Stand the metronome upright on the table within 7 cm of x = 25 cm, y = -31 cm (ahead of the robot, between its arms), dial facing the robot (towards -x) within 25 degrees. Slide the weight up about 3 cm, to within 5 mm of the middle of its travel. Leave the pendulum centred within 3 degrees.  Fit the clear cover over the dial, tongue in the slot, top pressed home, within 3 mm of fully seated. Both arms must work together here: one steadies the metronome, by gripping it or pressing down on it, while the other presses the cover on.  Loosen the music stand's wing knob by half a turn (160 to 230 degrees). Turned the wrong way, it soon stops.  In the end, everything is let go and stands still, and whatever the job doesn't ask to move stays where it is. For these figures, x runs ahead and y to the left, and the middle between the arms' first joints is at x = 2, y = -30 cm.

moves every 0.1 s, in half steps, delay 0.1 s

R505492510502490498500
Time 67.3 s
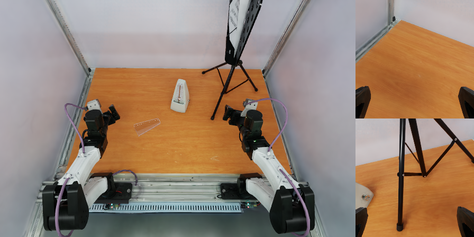C559 R571692378495535594597523497093 L415695377479538590593480530093

R511484521506482498500
R517468539510466497500
R518446553518454495500
R511418567528442494500
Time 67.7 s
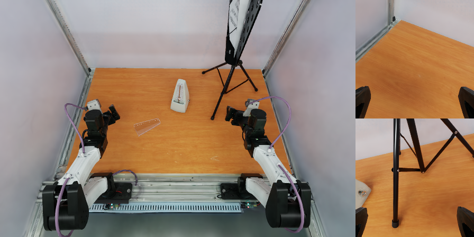C559 R575695380490539592597524501093 L415695377479538590593480530093

R503404568534434494500
R498404564535430492500
R498408560535428490500
R496414558535428490500
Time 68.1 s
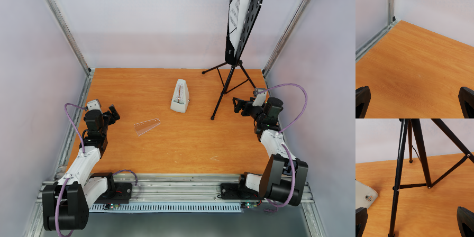C559 R580687391468532589594525524093 L415695377479538590593480530093

R496424558533430490500
R496438558531430492500
R496448558526432494500
R494460560523434494500
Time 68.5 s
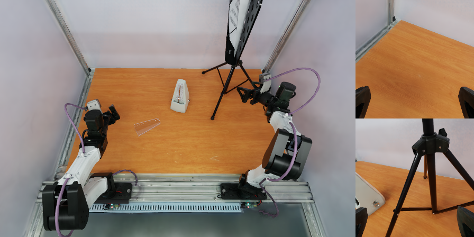C559 R583678403444522580583517553093 L415695377479538590593480530093

R492470558520436495500
R490478533514452497500
R488488525510458499500
R489492517508462501500
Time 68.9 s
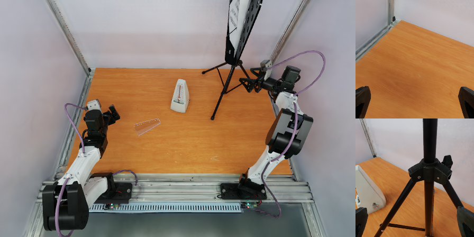C559 R583674415426518565567508574093 L415695377479538590593480530093

R492486526510464501500
R491494519506468502500
R486500503502474504500
R486498499500478506500
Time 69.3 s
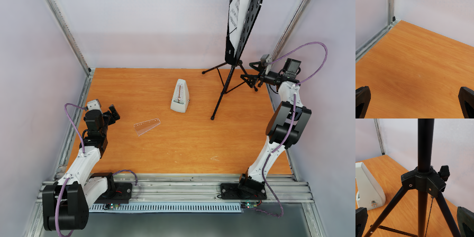C559 R584673422419517556557502582093 L415695377479538590593480530093

R486494497500480506500
R488490501502480506500
R488492501502480506500
R484494499499480508500
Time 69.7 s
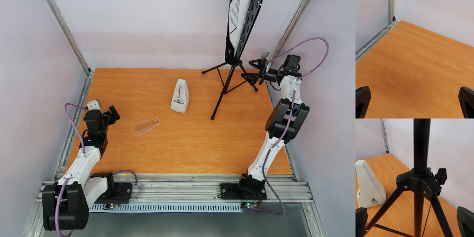C559 R585673424416517551552500585093 L415695377479538590593480530093

R484496497497482508500
R481496491497484510500
R479494485495488512500
R479492481495490512500
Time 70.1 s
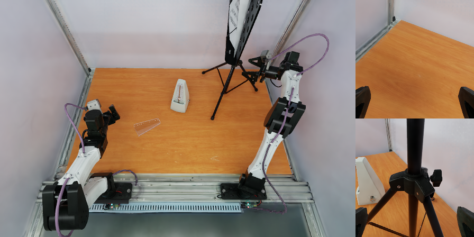C559 R585674427414518547548498588093 L415695377479538590593480530093

R481486483497492510500
R483486485499492510500
R485484489501492510500
R487484491501494508500
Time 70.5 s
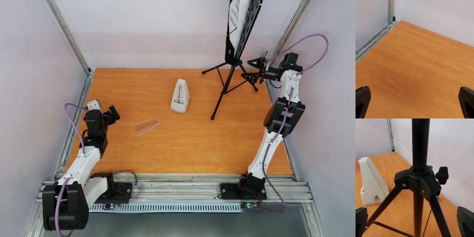C559 R584674425413518545546501589093 L415695377479538590593480530093

R492488495502496506500
R496496498
hold
hold
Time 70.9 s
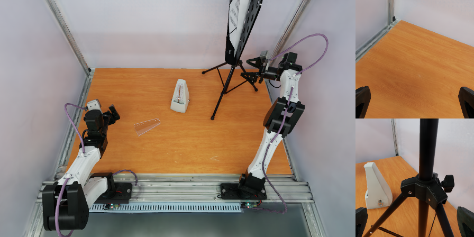C559 R583672424411514543544501590093 L415695377479538590593480530093

hold
hold
R502504502
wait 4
R491502507498502496500
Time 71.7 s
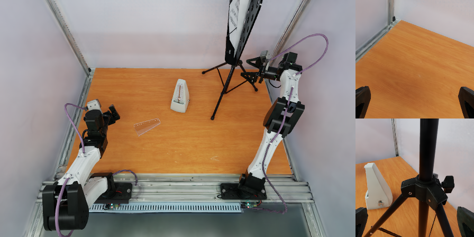C559 R583672424411514543544501590093 L415695377479538590593480530093

R479502513496502494500
R469500518497504490500
R462490521497504486500
R469480520501506484500
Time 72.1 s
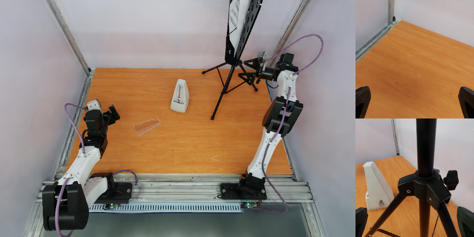C559 R580676426411516542543506590093 L415695377479538590593480530093

R475468518505508484500
R485466513507508486500
R487468509507506488500
R489470507509506491500
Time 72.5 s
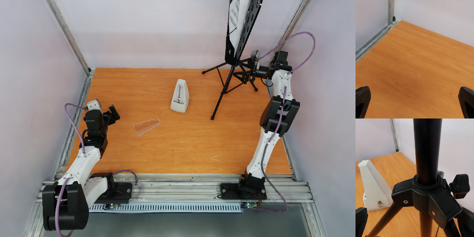C559 R575677429411519542544507590093 L415695377479538590593480530093

R491476507509506491500
R492482505509504493500
R490482503509504491500
R490486503509502493500
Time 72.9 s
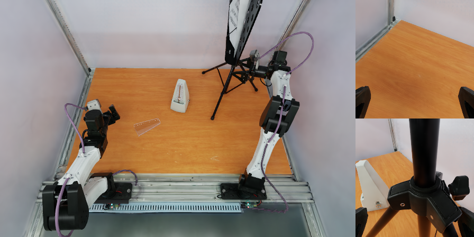C559 R574678430412520543545507589093 L415695377479538590593480530093

R488488501509502493500
R490484501509504493500
R490488501507504492500
R488488501505504492500
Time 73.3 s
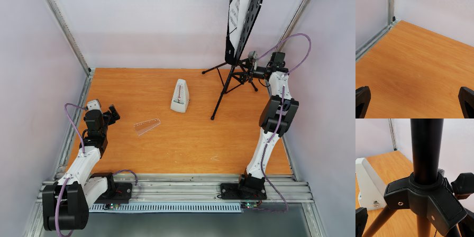C559 R573679430412520543545505589093 L415695377479538590593480530093

R488492503502502494500
R488496501502502494500
R488498501502502494500
R488498499
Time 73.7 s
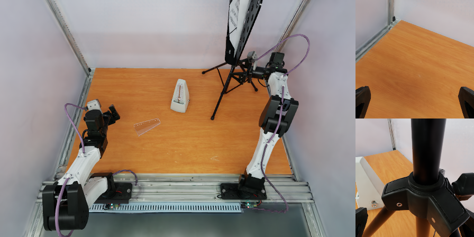C559 R573680431412520544545503589093 L415695377479538590593480530093

R490494497
R490492497
R490490495
R490490495
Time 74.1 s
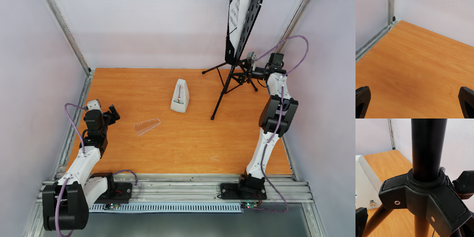C559 R573681431412519544545502589093 L415695377479538590593480530093

R490488495
R490488495
R492488495
R492488493
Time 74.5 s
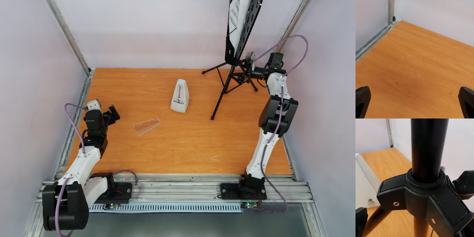C559 R572681431414522545547501588093 L415695377479538590593480530093

R492488493
R494488494
R494488494
R496488494
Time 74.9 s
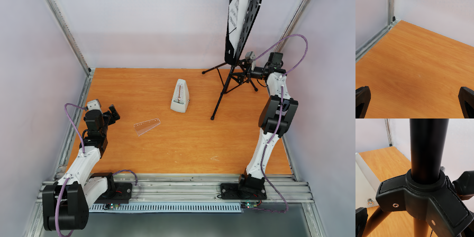C559 R572681431414523546547501588093 L415695377479538590593480530093

R496490496
R498492498
R498492498
R498492498
R498494498
R498494498
R498494500
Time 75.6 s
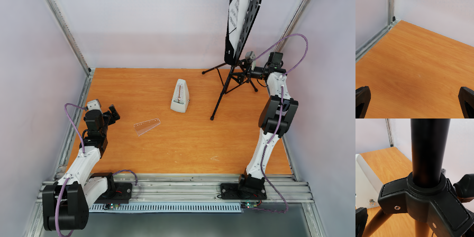C559 R572681431414523545547502588093 L415695377479538590593480530093

R500496500
hold
hold
hold
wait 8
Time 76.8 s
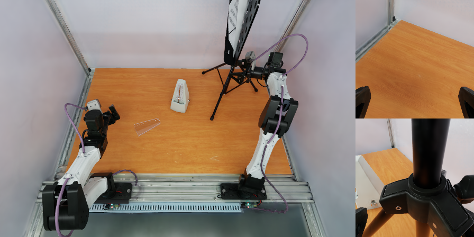C559 R571680430413522545546503589093 L415695377479538590593480530093

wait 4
R506496500
R512492497
R516488495
R523486492
R527482492
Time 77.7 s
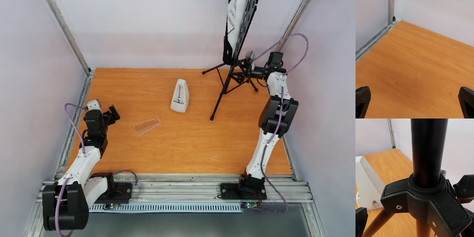C559 R571679430413522544546503589093 L415695377479538590593480530093

R524482494
R526484498
R526488502502504496500
R524500506500506496500
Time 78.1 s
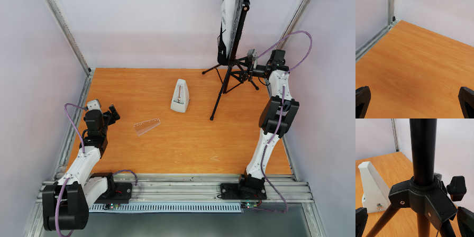C559 R571674428411519542543502590093 L415695377479538590593480530093

R526520508492510495500
R526534508488510495500
R521536510488510493500
R521536510488510493500
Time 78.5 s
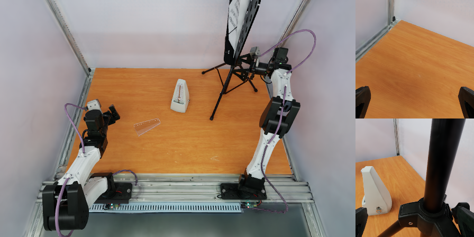C559 R572671428411517541542499591093 L415695377479538590593480530093

R521536510488512493500
R519536511490510493500
R519534511490510493500
R517532509492508493500
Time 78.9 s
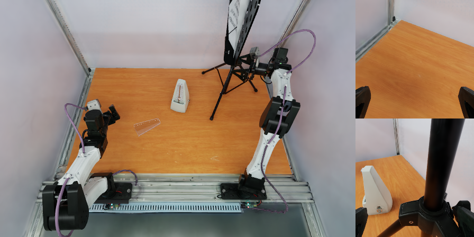C559 R572671428411518542543500590093 L415695377479538590593480530093

R514528507492506495500
R510522505494504498500
R506518504
R502512504
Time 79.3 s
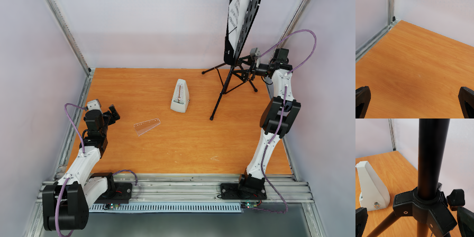C559 R574674428413521544546501589093 L415695377479538590593480530093

R500508502
hold
R498494500
R498492498
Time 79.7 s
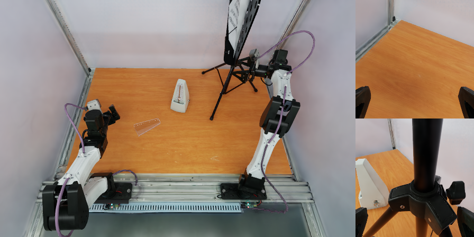C559 R574676429413522544546503589093 L415695377479538590593480530093

R498492498
R498494500
R498494498
R498494498
R498494498
R498494500
R494494500
R488496501
R486498503
R482500503
R480496503
R478496504
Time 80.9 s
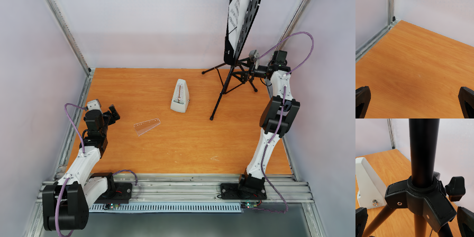C559 R574678430413522545546503589093 L415695377479538590593480530093

R474492504
R472488506
R472484506
R474484506
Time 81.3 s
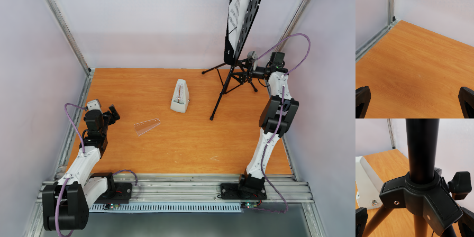C559 R573680430413521544546504589093 L415695377479538590593480530093

R478484504
R482484503
R484482501
R486480499
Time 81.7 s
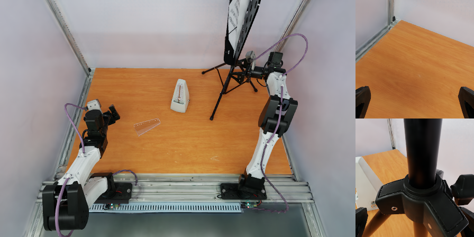C559 R572680431413521544546504589093 L415695377479538590593480530093

R486480499
R486482499
R486480497
R488480497
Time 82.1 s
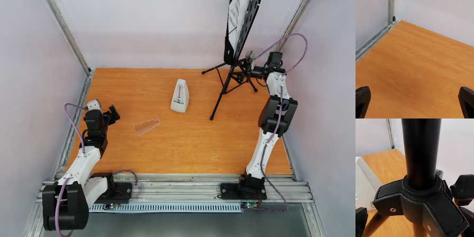C559 R571680431413522545547504588093 L415695377479538590593480530093

R490480497
R490480497508498501500
R492482497508498501500
R494482498508498501500
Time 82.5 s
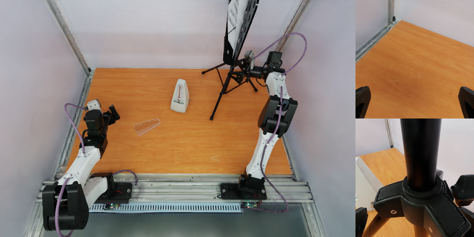C559 R570680431414523546548505588093 L415695377479538590593480530093

R498484500506498500500
R500488500506498500500
R504490500
R504492500
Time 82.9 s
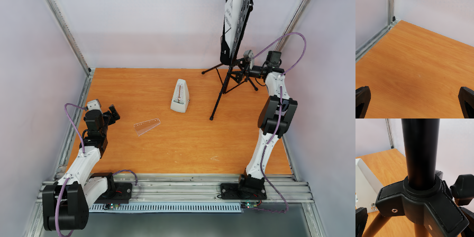C559 R569679431414523545547504588093 L415695377479538590593480530093

R504492500
R504492500
R504494500
R504494500
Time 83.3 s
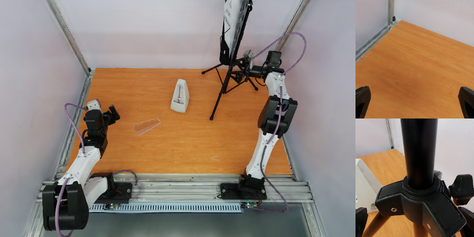C559 R569679431414522545547503588093 L415695377479538590593480530093

R504494500
R504496500
hold
hold
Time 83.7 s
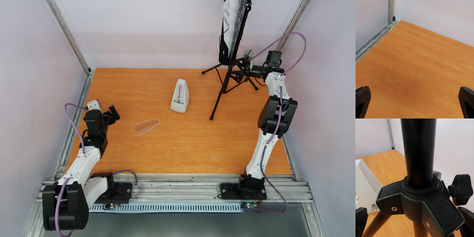C559 R569678431413522545546503588093 L415695377479538590593480530093

hold
hold
hold
R502502500
R504504500
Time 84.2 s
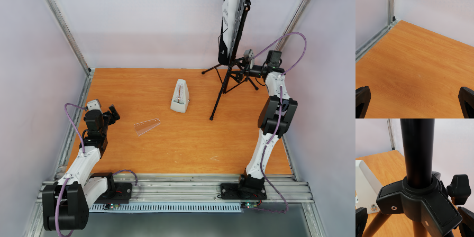C559 R569678431413521545546503589093 L415695377479538590593480530093

R506508500
R508508501
R510510499
R514512497
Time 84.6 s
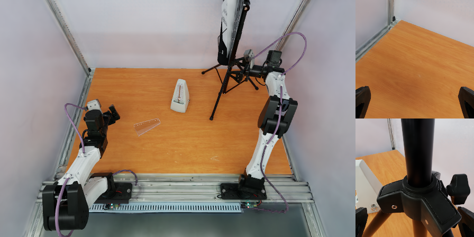C559 R569678431413521545546502589093 L415695377479538590593480530093

R516512497
R520512495
R523512494
R525510492
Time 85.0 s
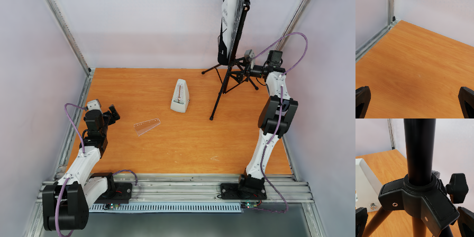C559 R570678430413521545546500589093 L415695377479538590593480530093

R525510490
R523512488494500504500
R515520489492500503500
R509532489482502505500
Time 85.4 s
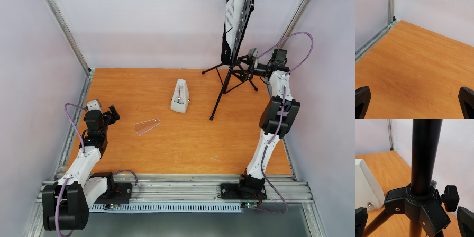C559 R574674430414520546546494589093 L415695377479538590593480530093

R499534488479500507500
R499538492477502506500
R498540494476504504500
R500542494476504504500
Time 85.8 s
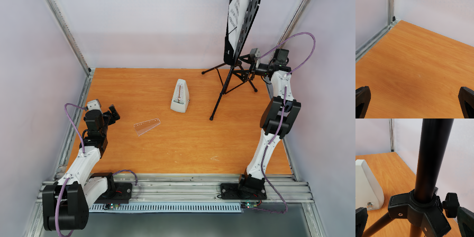C559 R574673430413518545545492589093 L415695377479538590593480530093

R500542494476504504500
R502540496478504502500
R500538498480504503500
R502536500482504503500
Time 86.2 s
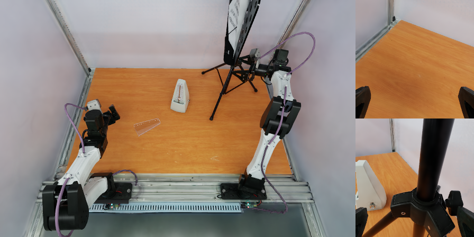C559 R574673429412519545545495589093 L415695377479538590593480530093

R502532502486504501500
R504530502490504499500
R502528504492504499500
R502520504
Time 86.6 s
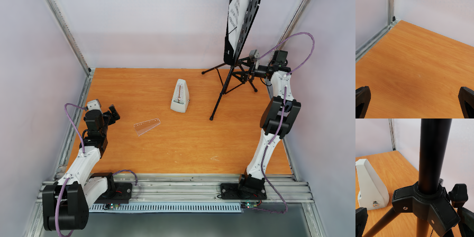C559 R574676428413521545546500589093 L415695377479538590593480530093

R502506504
R502496506
R502494506506498500500
R500494506506498500500
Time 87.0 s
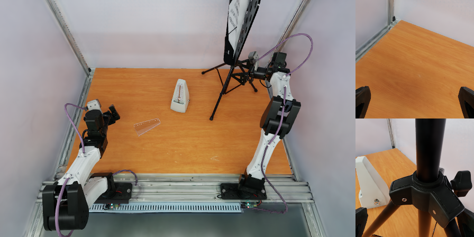C559 R574678428414522545547504588093 L415695377479538590593480530093

R502494504
R502494504
R500496502
R498494502
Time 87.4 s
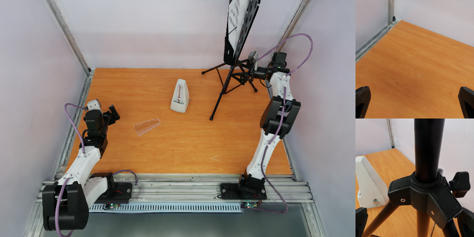C559 R574679428414522545547503588093 L415695377479538590593480530093

R498492500
R500492500
R500494498
R498496498
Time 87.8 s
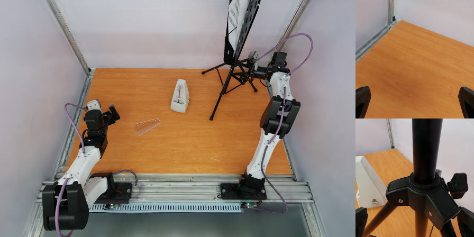C559 R574678429414522545547502588093 L415695377479538590593480530093

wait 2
R490500501
R480498503
R471500508
R463504513
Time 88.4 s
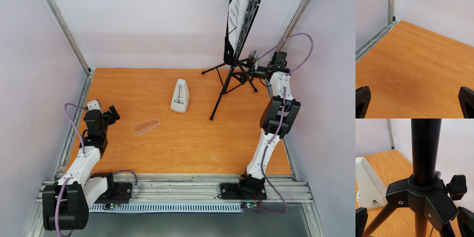C559 R574678429413521545547502588093 L415695377479538590593480530093

R463504509
R467500508
R476496504
R482494503
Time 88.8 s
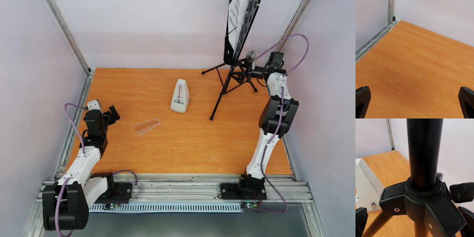C559 R571679431413520545547504588093 L415695377479538590593480530093

R488498501
R492500499
R498500498
R504502494
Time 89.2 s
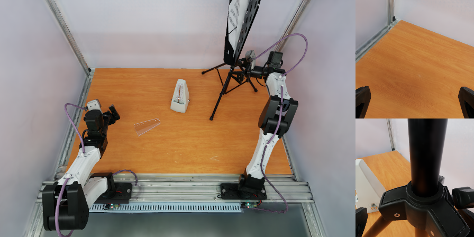C559 R571679431413520545546503589093 L415695377479538590593480530093

R509502493
R515502489
R513502489
R515500487
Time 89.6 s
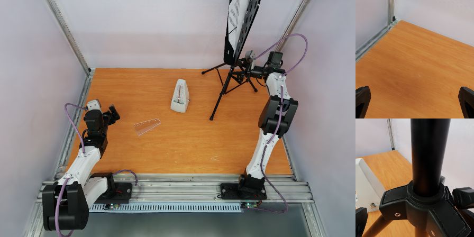C559 R571679431413520545546502589093 L415695377479538590593480530093

R519498485
R519496487
R523492488
R525488488
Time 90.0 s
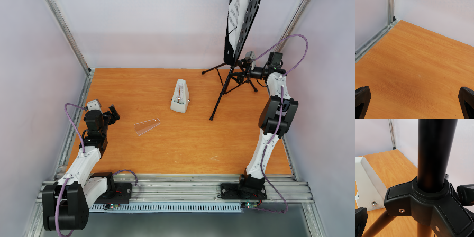C559 R571679430413521544545501589093 L415695377479538590593480530093

R523490488
R519494489
R515496491
R513496493
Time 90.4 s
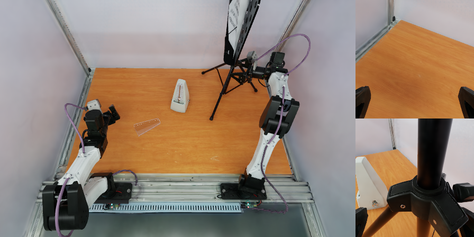C559 R572678429413521544545501589093 L415695377479538590593480530093

R513496493
R512496495
R512494495
R510494497
